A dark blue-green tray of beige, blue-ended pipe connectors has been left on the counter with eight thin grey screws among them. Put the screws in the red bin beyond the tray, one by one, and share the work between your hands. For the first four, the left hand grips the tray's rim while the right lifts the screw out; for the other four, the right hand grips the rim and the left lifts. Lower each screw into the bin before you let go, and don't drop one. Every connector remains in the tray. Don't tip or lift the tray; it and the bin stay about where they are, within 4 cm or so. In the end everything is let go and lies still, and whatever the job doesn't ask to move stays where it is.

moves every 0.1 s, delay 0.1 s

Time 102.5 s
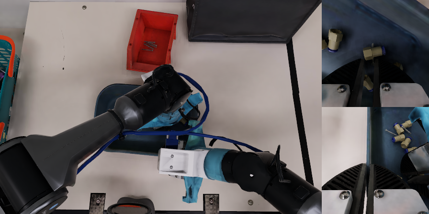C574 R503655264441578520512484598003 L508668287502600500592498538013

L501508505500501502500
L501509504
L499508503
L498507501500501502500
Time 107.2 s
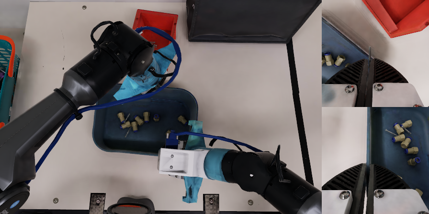C574 R503655264441578520512484598003 L500647310517597517574476563002

L499519577505479493499
L502522573505479493499
L505525557503486496499
L506528543501492498499
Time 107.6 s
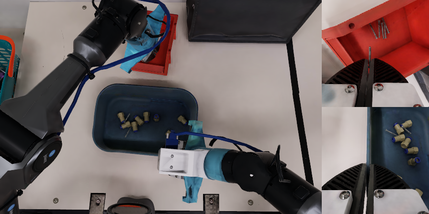C574 R503655264441578520512484598003 L500655335518595525554469578002

L506525526
L504522514
L503512507
L502503504
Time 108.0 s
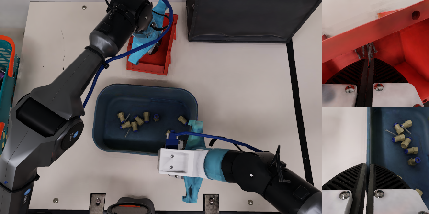C574 R503655264441578520512484598003 L501665343517595525551470581002

L502497504
L502495504
L502494504
L502495504
L502495504
L502495504
L502496503
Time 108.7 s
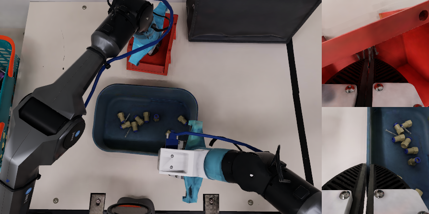C574 R503655264441578520512484598003 L501666343517595525551470581002

L501497503
L501498502
L501497502
L501497502
L501498502
L501498502
L501497502
L501498502
L501498502
L501497502
L501497502
L501498502
L501498502
L501498502
L501497502
L501498502
L501498502501500501514
L501498502501500501508
